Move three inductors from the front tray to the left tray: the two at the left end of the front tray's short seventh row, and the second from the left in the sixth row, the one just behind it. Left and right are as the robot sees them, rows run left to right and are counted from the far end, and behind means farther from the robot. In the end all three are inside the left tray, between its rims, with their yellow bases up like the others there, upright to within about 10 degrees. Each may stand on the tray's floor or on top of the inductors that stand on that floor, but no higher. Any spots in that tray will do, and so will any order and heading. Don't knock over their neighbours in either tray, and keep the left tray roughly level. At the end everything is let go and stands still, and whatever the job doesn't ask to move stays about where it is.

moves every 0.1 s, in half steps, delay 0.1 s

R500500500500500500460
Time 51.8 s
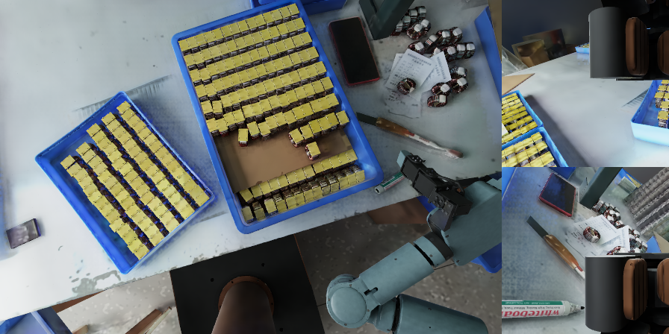C578 R575608280478562575404498473145e590603204 L367605243473537589596500529147e357591173

R499500504500498500460
R499500504500498500460
R499500502501500498460
R498500501501500498478
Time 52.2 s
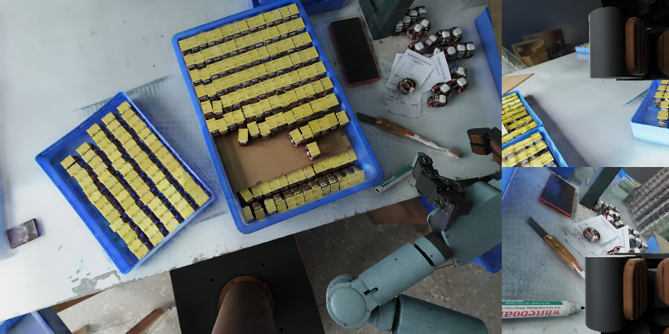C578 R575608280477562575404498472059e590603204 L367605243473537589596500529147e357591173

R498500501498500499486
hold
hold
hold
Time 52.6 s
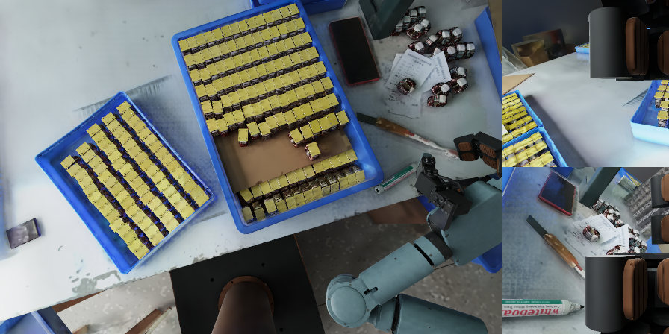C578 R575608280478563575404499473045e590603205 L367605243473537589596500529147e357591173

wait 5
R495502503498498499500e500500500
R478510512492492498500e494500507
R453522524483486493500e485502515
R430528532476482489500e476502524
R410532537471476485500e468502530
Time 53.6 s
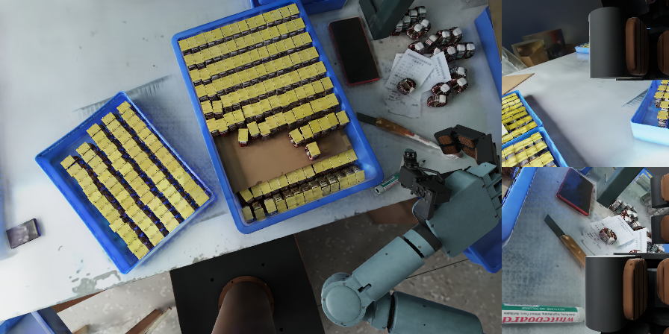C578 R568611284475571566406500466045e588604207 L367605243473537589596500529147e357591173

R393532540470470483500e465500534
R381530536469466477500e460498536
R372526532469462470500e457494540
R369520527473458465500e457492542
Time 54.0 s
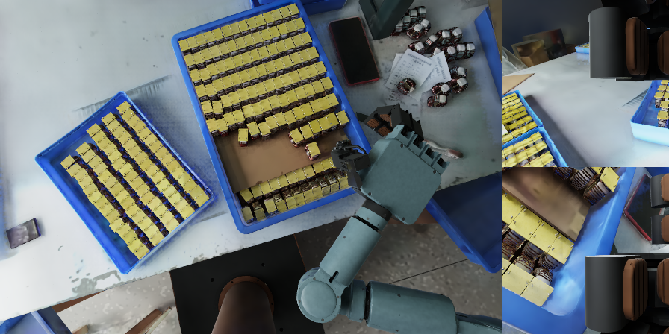C578 R540620293479591535420504440045e579603216 L367605243473537589596500529147e357591173

R369512522478456462500e457488542
R371504515483458460500e453486541
R379496509488458455500e453482539
R390490506494458457500e458482536
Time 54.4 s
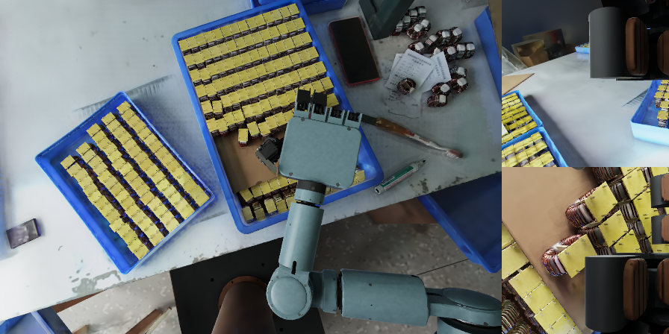C578 R512622296504599517448516416045e569600224 L367605243473537589596500529147e357591173

R399486504497462460500e461480533
R414484502501468461500e463480529
R427482502506472466500e470482525
R442486500506476473500e478484519
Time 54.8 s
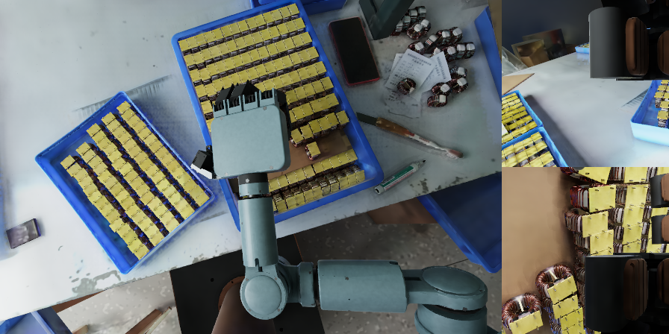C578 R492619297529593521479527406045e562596230 L367605243473537589596500529147e357591173

R458488500504482480500e484490512
R477492500501490488500e490494507
R492498500e495496503
hold
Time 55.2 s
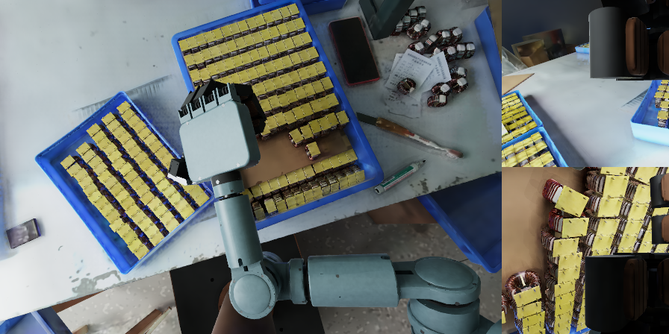C578 R487617297536590525490530405045e559595232 L367605243473537589596500529147e357591173

hold
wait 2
R521512493500502492500e512508495
R557536481500502477500e536520483
R561542478499500475500e543522481
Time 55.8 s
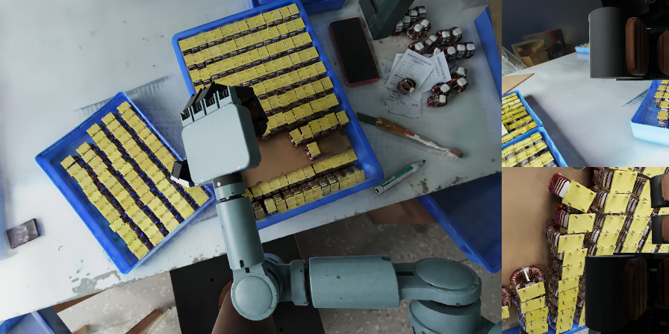C578 R490620296542587525491531405045e560595232 L367605243473537589596500529147e357591173

R530522490499500489500e521510492
R505504497
hold
hold
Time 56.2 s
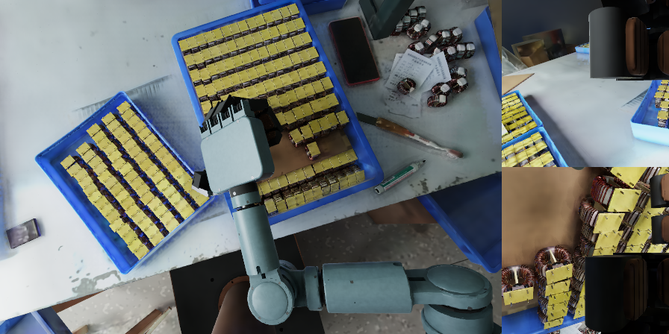C578 R496624294549584524494531405045e565598230 L367605243473537589596500529147e357591173

hold
R500502500
R500504500
R500504500
hold
R500504500
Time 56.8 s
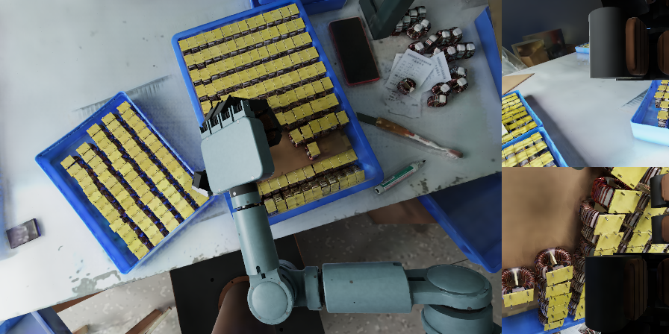C578 R496624294548584524494531405045e565598230 L367605243473537589596500529147e357591173

R500506500
R500504500
R498504499
R498506499
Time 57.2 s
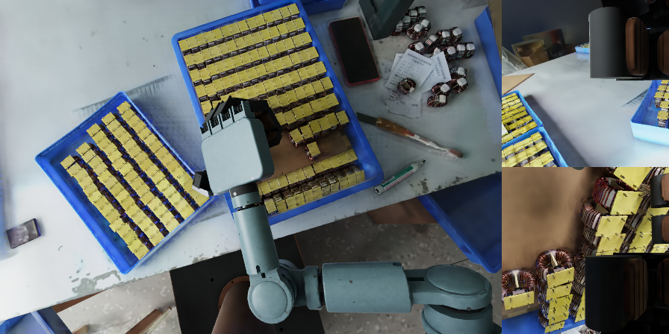C578 R496625294548584524494531405045e565598230 L367605243473537589596500529147e357591173

R500506500
R500500500
R500500500
hold
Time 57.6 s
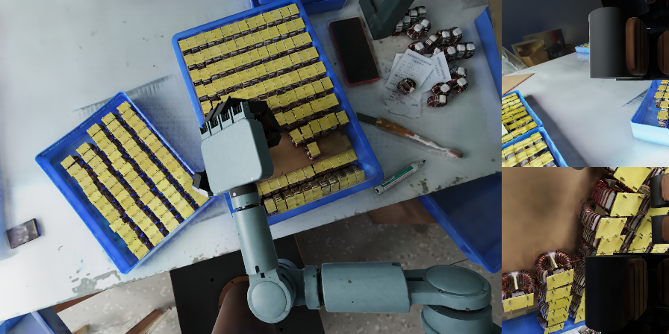C578 R496625294548584525494532405045e565598229 L367605243473537589596500529147e357591173

hold
R501502498
R499500496
R499500496
R499502496
R500502494
R500500494
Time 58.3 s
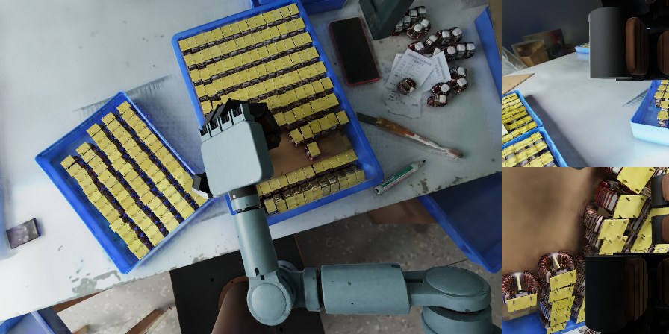C578 R496625293548584525494532405046e565598229 L367605243473537589596500529147e357591173

R501500496
hold
R499502496
R499502496
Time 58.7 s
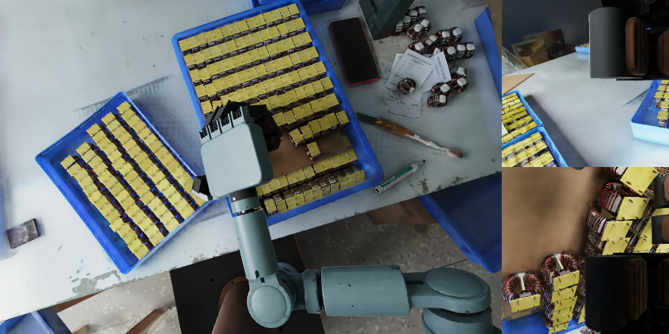C578 R496626292549584525494532405046e565598229 L367605243473537589596500529147e357591173

R501502496
R501500496
hold
R499500502
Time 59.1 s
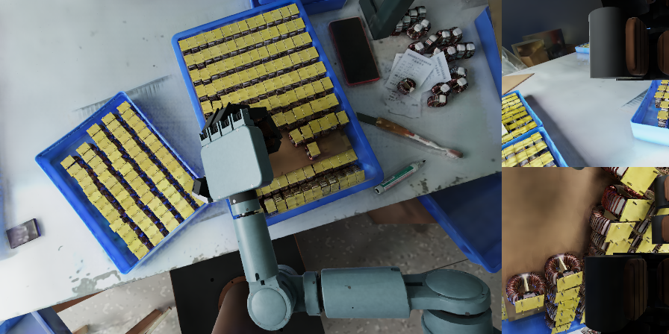C578 R496626291548584525494532405047e565598228 L367605243473537589596500529147e357591173

R499500504
R501500504
R501500504
R501500504500500500491
R499502504500500500491
R499502504
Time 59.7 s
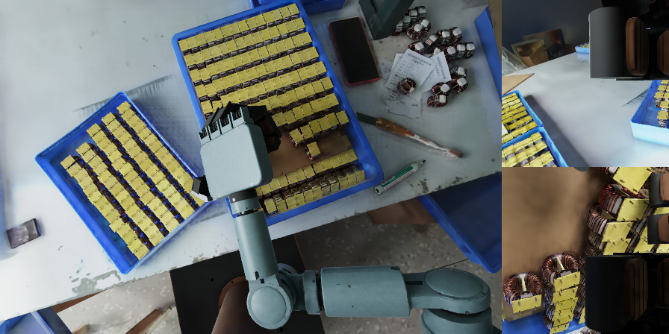C578 R496626292548584525494532405037e565598229 L367605243473537589596500529147e357591173

R499502504
R499504504
R499504504
R499502504
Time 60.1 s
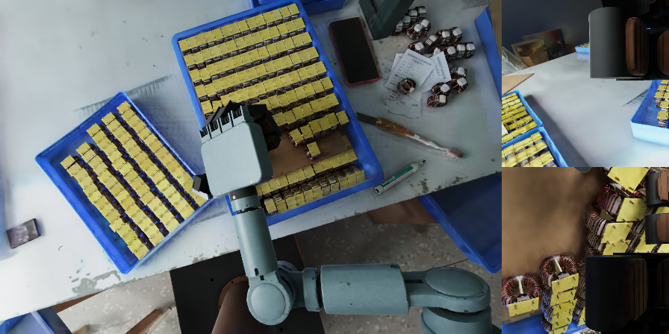C578 R496626293548584525494532405036e564598229 L367605243473537589596500529147e357591173

R499502504
hold
hold
hold
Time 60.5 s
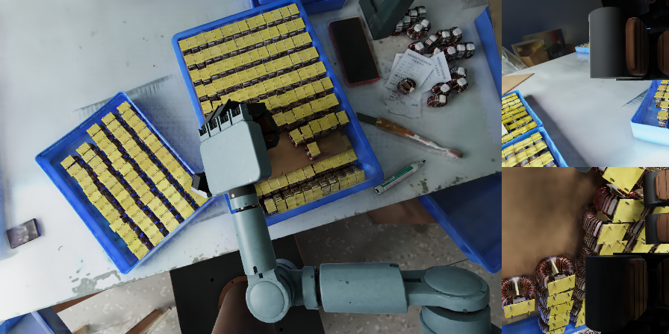C578 R495626294548584525494532405036e564598229 L367605243473537589596500529147e357591173

hold
hold
R500500500500500500481
R500500500500500500481
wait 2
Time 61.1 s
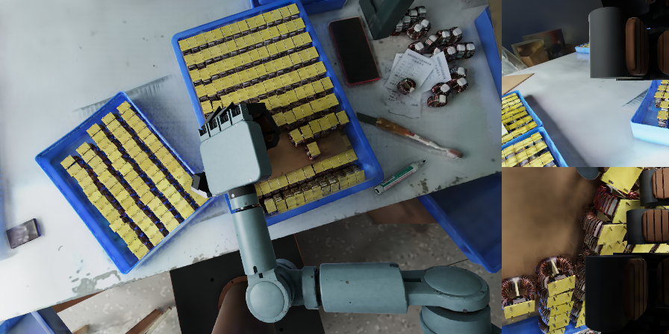C578 R495626294548584525494532405020e564598229 L367605243473537589596500529147e357591173

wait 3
R500494500
R500490500
R500478500
R500466500
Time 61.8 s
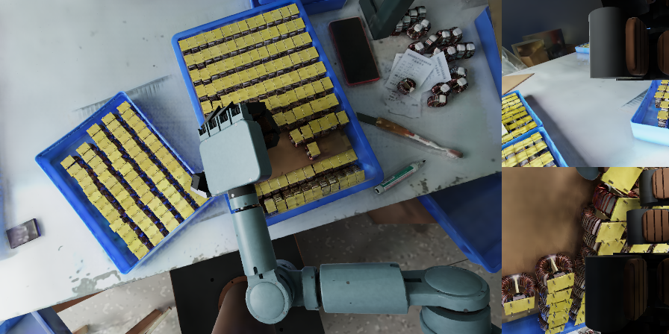C578 R495624293549584525494532405020e564598230 L367605243473537589596500529147e357591173

R500456500
R500448500
R491456495
R482466491
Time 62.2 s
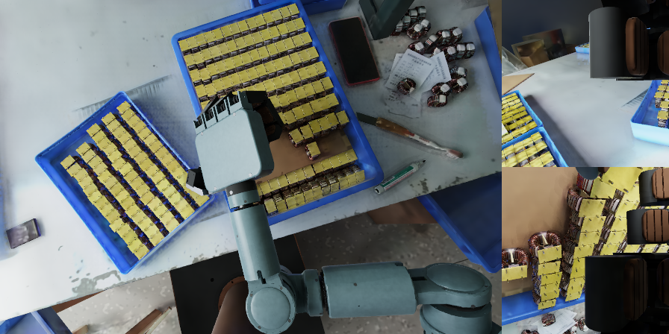C578 R495615293549584525494532405020e564597230 L367605243473537589596500529147e357591173

R487482494
R496496499
hold
hold
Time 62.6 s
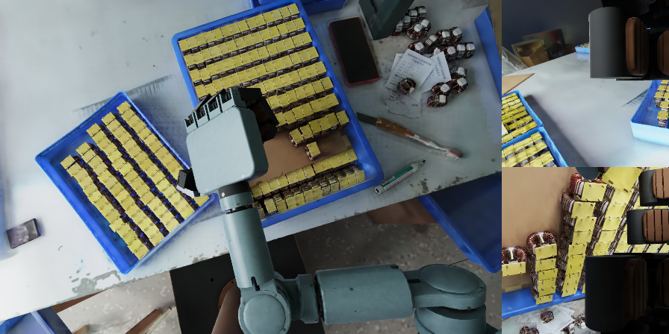C578 R493612292548584525494532405020e562596230 L367605243473537589596500529147e357591173

R494496500501498502500e499500502
R474486503507492506500e498496508
R449476504511482512500e494494513
R427466500515474515500e494492519
R410460493516468517500e491488524
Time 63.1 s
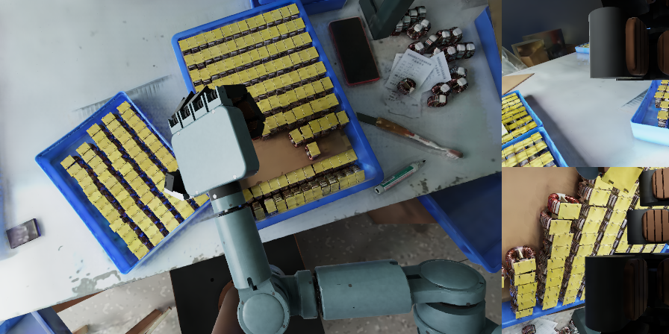C578 R483607293537586536502538407020e561595233 L367605243473537589596500529147e357591173

R397460483518460518500e490486528
R390464470519454514500e491484531
R391472458516450509500e490480535
R395486447513448504500e490478535
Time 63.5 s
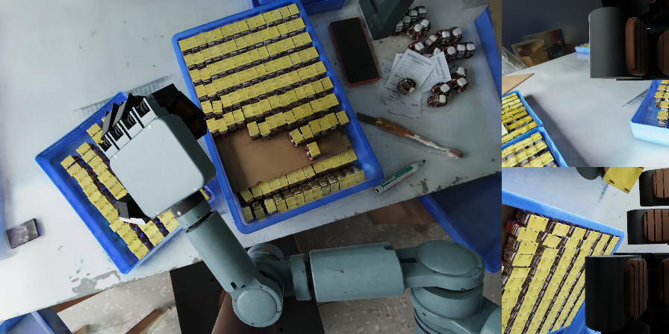C578 R458599285509583555528551419020e559592239 L367605243473537589596500529147e357591173

R405506439511448499500e488478534
R420524437507450492500e490476535
R439540443504454485500e491476533
R458554452504460480500e491476531
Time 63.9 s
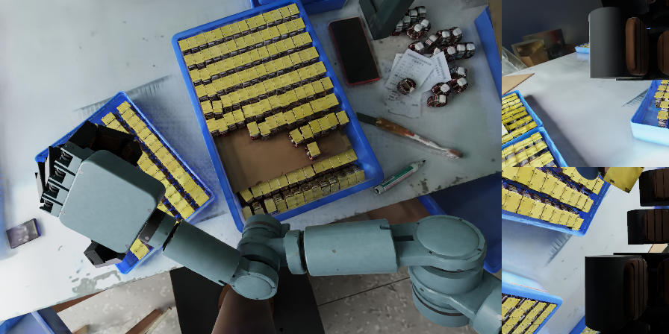C578 R439604271489581557560552439021e557587247 L367605243473537589596500529147e357591173

R473564465502466478500e492476527
R486564477501474475500e493478525
R499560489500482477500e494480521
R504552495499486481500e495484517
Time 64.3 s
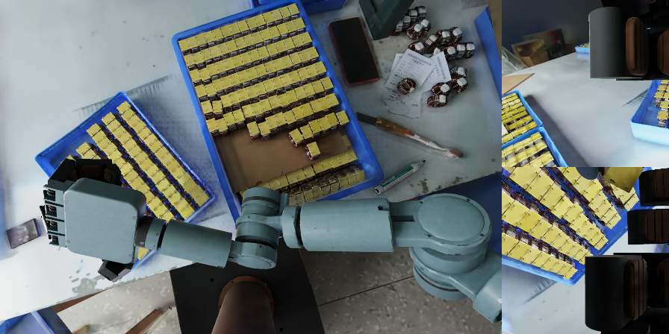C578 R435616264490583555578541452021e556583251 L367605243473537589596500529147e357591173

R506538502501490484500e497488512
R505520504500496492500e500494506
R503506503e499498502
hold
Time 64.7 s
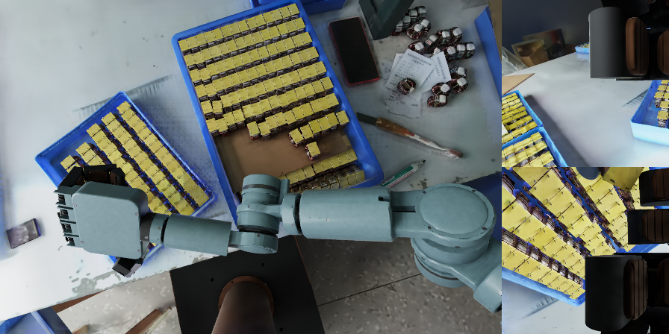C578 R436624264495584554584532457021e555581254 L367605243473537589596500529147e357591173

hold
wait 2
R500502500
R501504502
R501504502
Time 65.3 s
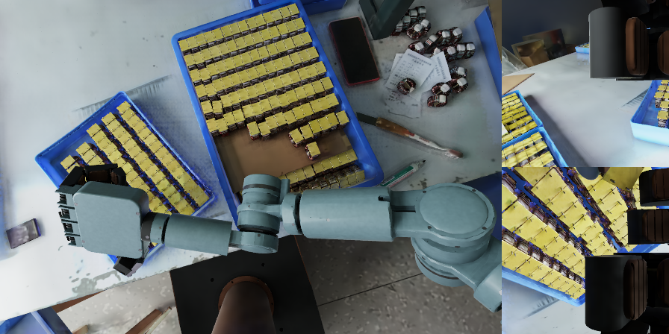C578 R436624264495584554584532457021e555581254 L367605243473537589596500529147e357591173

R501504502
R501504502
R502504501
R502504501
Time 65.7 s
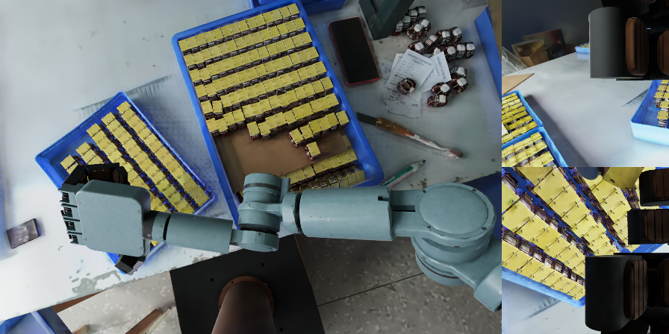C578 R436625264495584554584532457021e555580254 L367605243473537589596500529147e357591173

R503504503
R503504503
R500504500
R500504500
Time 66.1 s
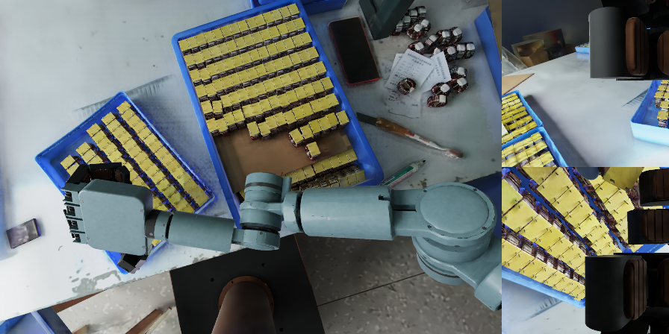C578 R437626265495584554584532457021e555581254 L367605243473537589596500529147e357591173

R500504500
R500506500
R500506500
R500506500
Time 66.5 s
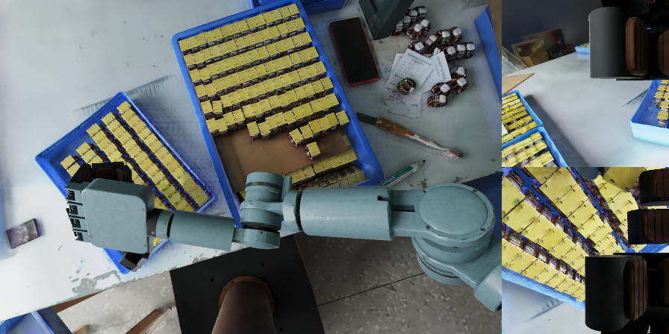C578 R437627265495584554584532457021e555581254 L367605243473537589596500529147e357591173

R500504500
R500504500
R500506500
R500500500
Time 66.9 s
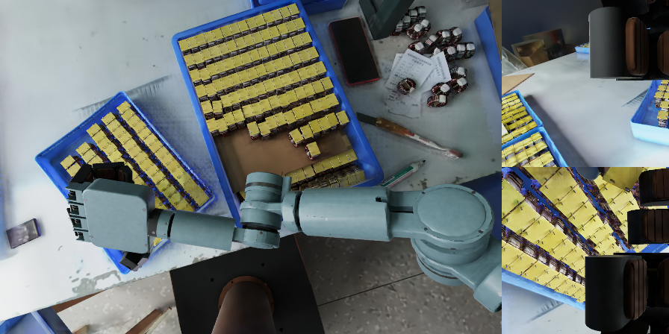C578 R437627265495584554584533457020e555581253 L367605243473537589596500529147e357591173

R500500500
hold
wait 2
R500500500500500500510
R500500500500500500510
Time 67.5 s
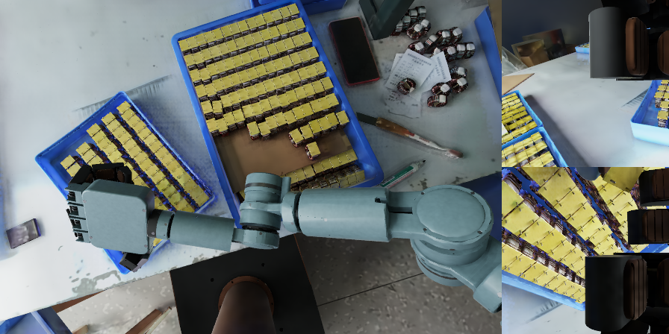C578 R437627265495584554584533457022e555581253 L367605243473537589596500529147e357591173

hold
hold
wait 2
R500500500500500500509
R502500499500500500509
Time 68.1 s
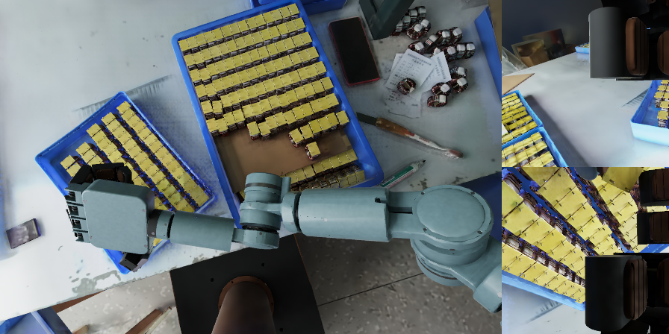C578 R437627265495584554584533457029e555581253 L367605243473537589596500529147e357591173

R502500499500500500515
R504500499500500500512
R502492499500500500505
R501484498
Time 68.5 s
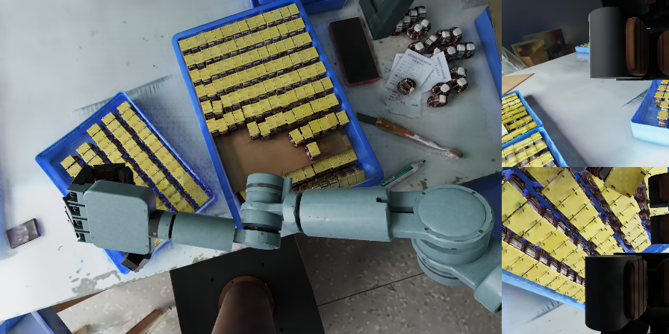C578 R437627265495584555584533458043e556581254 L367605243473537589596500529147e357591173

R501472498
R502464501
R502462501
R500462500
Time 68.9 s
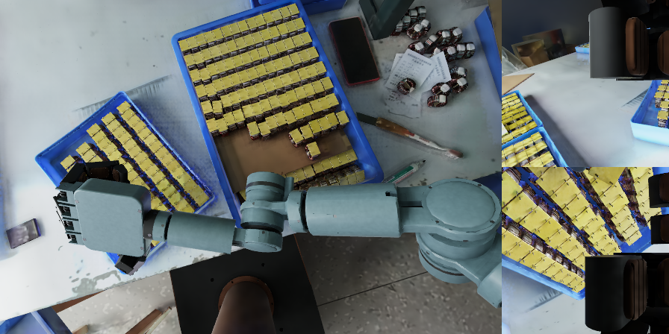C578 R437620265495584555584533457043e558581255 L367605243473537589596500529147e357591173

R500478500
R500494500
hold
hold
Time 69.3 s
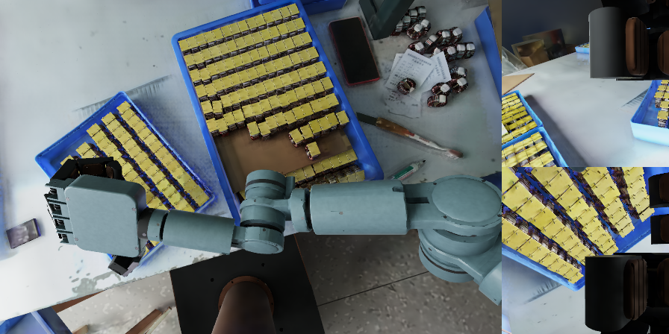C578 R437617265495584555584533457043e559581256 L367605243473537589596500529147e357591173

R504494501499502504500e506504500
R510482507499508512500e516514494
R525470520497518518500e527526487
R546466536493530523500e539534482
R569470555491542522500e547538476
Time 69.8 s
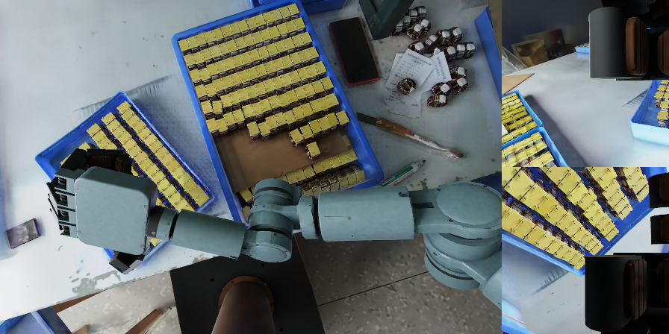C578 R443611270492584554572543445043e564586253 L367605243473537589596500529147e357591173

R598486572489550518500e553540469
R623506577487556511500e558540467
R643528573485560500500e554536464
R648544557483556493500e552530465
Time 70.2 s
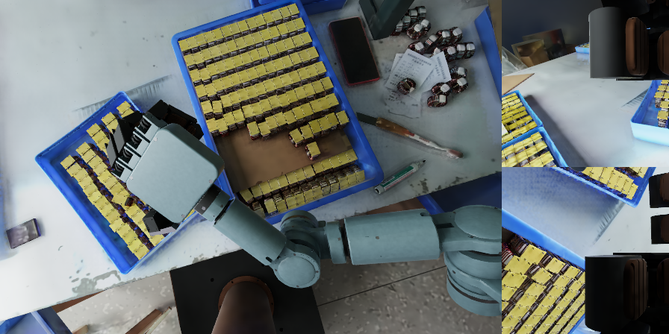C578 R469611288508587548538542418044e575593247 L367605243473537589596500529147e357591173

R638550542485548487500e545524467
R612544524487536486500e534516475
R566528509492520491500e521508485
R523510500496506499500e508504494
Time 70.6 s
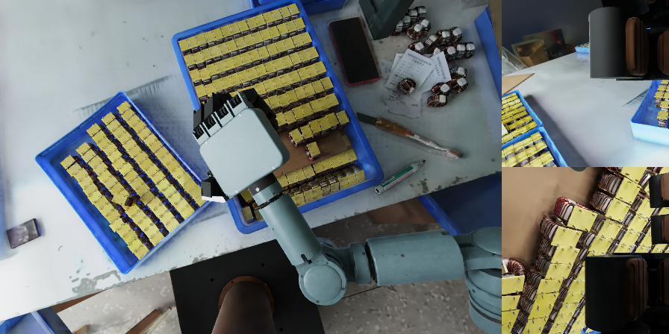C578 R493620294528589535517532407044e582597242 L367605243473537589596500529147e357591173

hold
hold
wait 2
R518508509502500494500e514500502
R552524523506500485500e540498507
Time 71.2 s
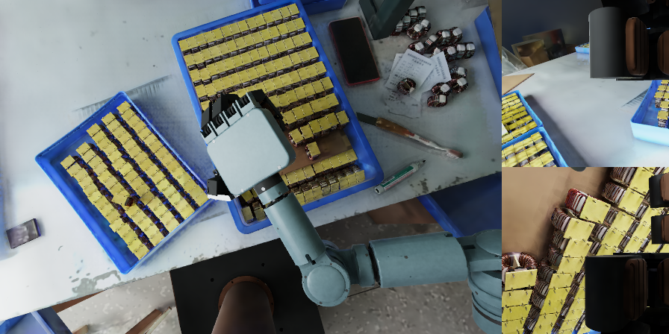C578 R494620294528589535517531406044e584597241 L367605243473537589596500529147e357591173

R557526525506500485500e543496508
R528512512502500492500e520498504
R506502502
hold
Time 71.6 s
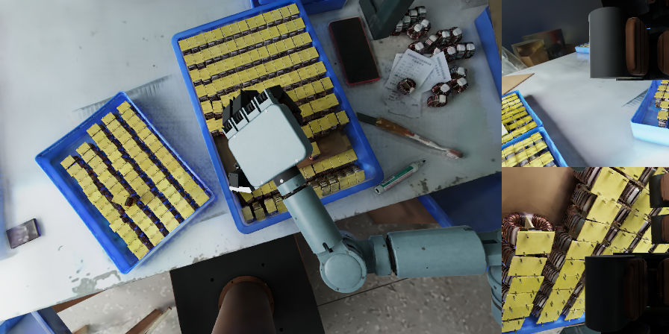C578 R503624298535586537519532407044e590597243 L367605243473537589596500529147e357591173

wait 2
R498502499
R496504499
R496502499
R498502499
R498504499
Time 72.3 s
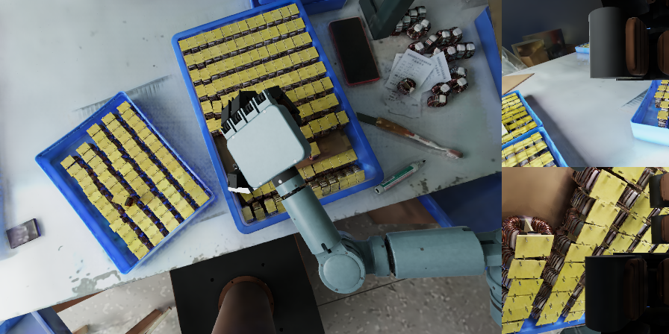C578 R502624298535586537519532407044e590597242 L367605243473537589596500529147e357591173

R498504499
R500504500
R500506500
R500506500
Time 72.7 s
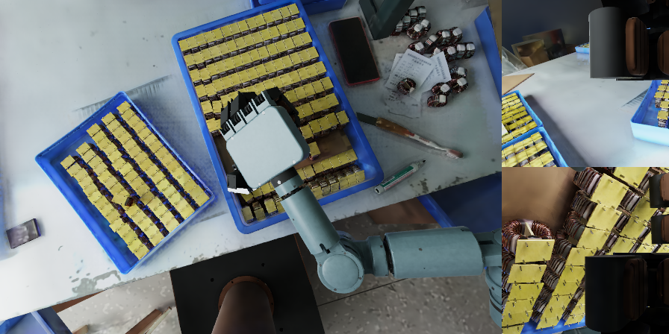C578 R502625298535586537519532407044e590597242 L367605243473537589596500529147e357591173

R500504500
R500504500
R500506500
R500506500
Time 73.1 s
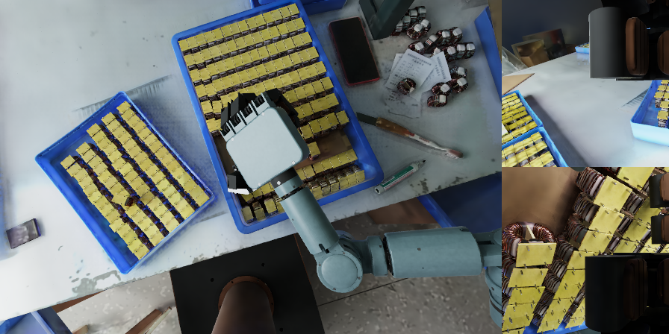C578 R501626298535586538519533407044e589597242 L367605243473537589596500529147e357591173

R500500500
R500500500
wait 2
R502500499
R503500497
R503502497
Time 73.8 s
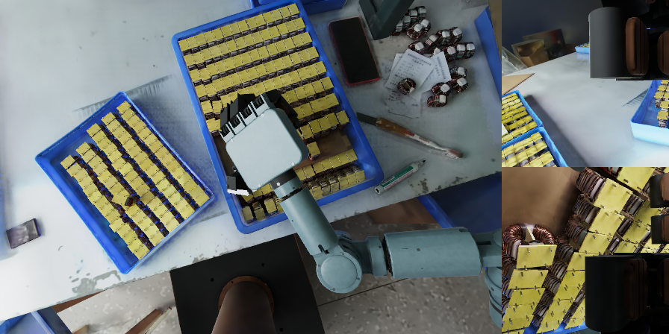C578 R501626297535586538519533408044e589597242 L367605243473537589596500529147e357591173

R503502497
R503500497
R503500497
R503502497
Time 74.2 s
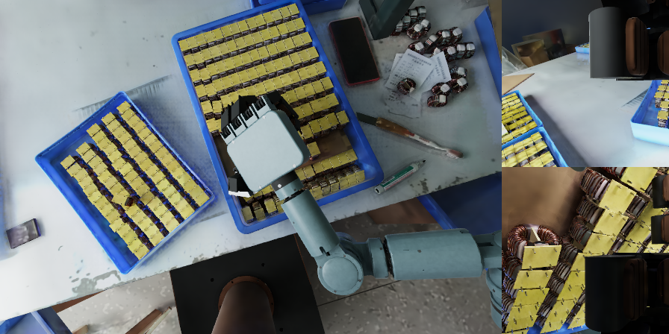C578 R502626297535586538519533407045e590597242 L367605243473537589596500529147e357591173

R503502497
R501500496
hold
hold
